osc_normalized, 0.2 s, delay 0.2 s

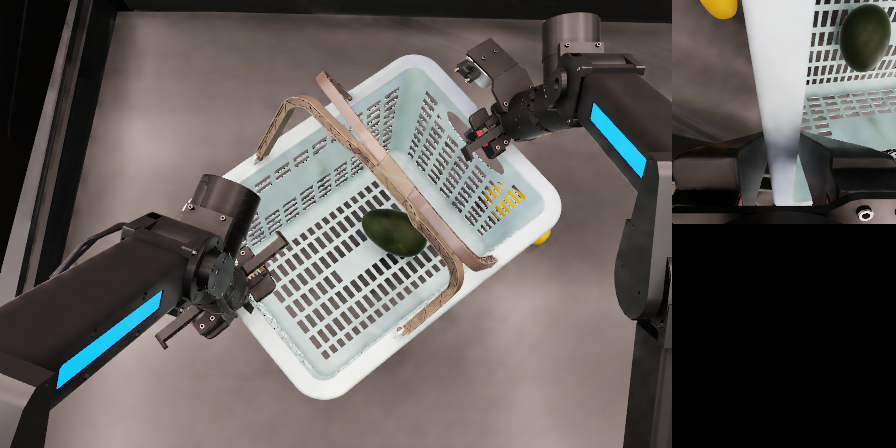R 531 -215 237, 26 38 -89, -55 81 18, 21. L 315 99 256, 5 -10 -99, -57 81 -12, 22. Camera 147 -4 1019, 32 -2 -95, -6 -100 0

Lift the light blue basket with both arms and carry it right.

[-0.009, -0.035, -0.190, 0.000, 0.000, 0.000, 1.00, -0.008, -0.034, -0.193, 0.000, 0.000, 0.000, 1.00]
